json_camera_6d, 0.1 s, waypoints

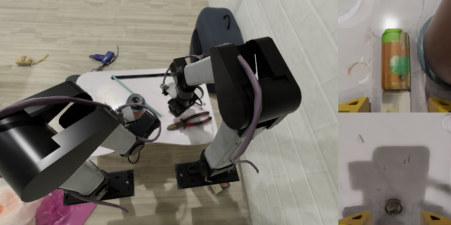R 47 -13 690, -6 39 92, 74 -60 30, 35. L -162 53 662, -33 -21 92, 90 -36 24, 44. Camera 650, 7 -41 -91
{"right": {"position": [0.047, -0.013, 0.690], "rotation": [-0.669, -0.700, 0.250, 0.741, -0.599, 0.304], "gripper": 0.035}, "left": {"position": [-0.162, 0.053, 0.662], "rotation": [-0.286, -0.907, -0.310, 0.900, -0.365, 0.237], "gripper": 0.044}}

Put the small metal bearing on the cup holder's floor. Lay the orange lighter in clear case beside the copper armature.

{"right": {"position": [0.047, -0.001, 0.704], "rotation": [-0.677, -0.681, 0.278, 0.734, -0.598, 0.322], "gripper": 0.035}, "left": {"position": [-0.162, 0.052, 0.662], "rotation": [-0.285, -0.906, -0.313, 0.901, -0.365, 0.235], "gripper": 0.044}}
